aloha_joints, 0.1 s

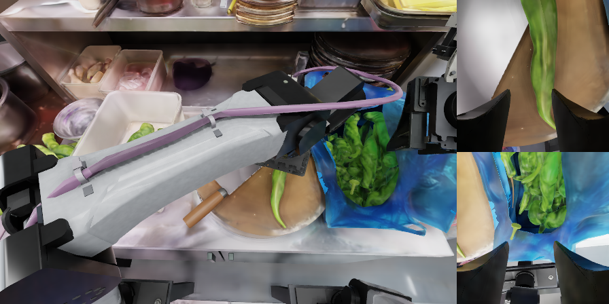R joints -13 76 93 -78 -4 -7, 254 -302 277, 48 -5 -87, -10 -100 0, 50. L joints -56 114 109 -62 -18 -36, 273 -100 170, 46 -14 -88, -29 -96 0, 46. Camera 53 -6 564, 53 4 -84, 3 -100 -2
[-0.973, 1.983, 1.900, -1.086, -0.307, -0.621, 0.53, -0.233, 1.323, 1.624, -1.366, -0.065, -0.119, 0.57]

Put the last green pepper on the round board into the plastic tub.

[-0.995, 2.042, 1.996, -1.113, -0.354, -0.655, 0.53, -0.233, 1.323, 1.624, -1.366, -0.065, -0.119, 0.58]
